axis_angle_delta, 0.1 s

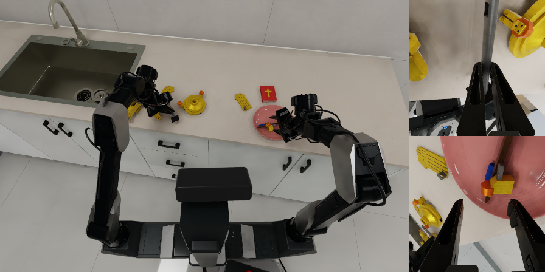R 354 -267 64, 58 27 -77, -70 -32 -64, 44. L 447 137 40, 16 -49 -86, 33 -80 51, 10. Camera -115 -7 798, 50 1 -87, -2 -100 -2

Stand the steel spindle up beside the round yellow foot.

right position: 0.0 0.0 0.0; rotation: -0.62 -0.78 0.02 0.1; gripper: 4.3
left position: -0.6 -1.9 1.3; rotation: 0.40 -0.92 0.06 9.1; gripper: 0.0
